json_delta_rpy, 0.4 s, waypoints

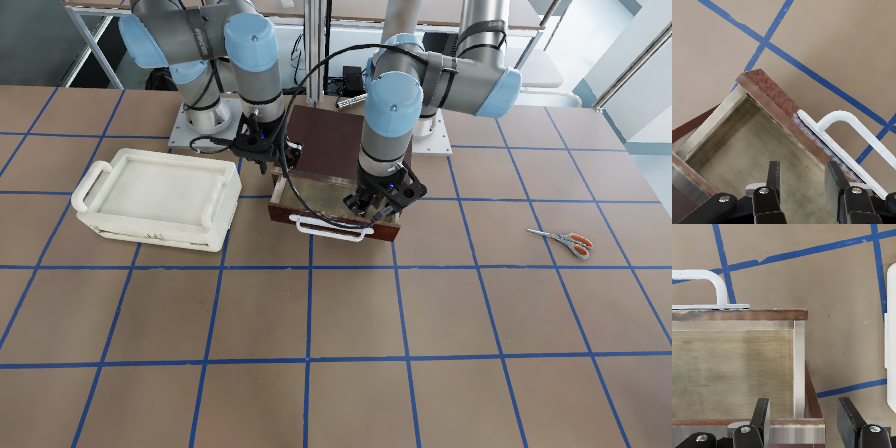R 404 -89 239, 0 0 -100, -18 -98 0, 48. L 499 129 230, -8 5 -100, 55 -83 -9, 34. Camera 876 8 809, -50 7 -86, 3 100 6

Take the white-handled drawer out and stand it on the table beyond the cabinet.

{"right": {"position": {"x": -0.3, "y": -0.1, "z": -8.5}, "rotation": {"roll": 0.0, "pitch": 0.0, "yaw": -0.1}, "grip": 0.55}, "left": {"position": {"x": -33.5, "y": 74.7, "z": -1.9}, "rotation": {"roll": -2.7, "pitch": -3.7, "yaw": -38.4}, "grip": 0.54}}
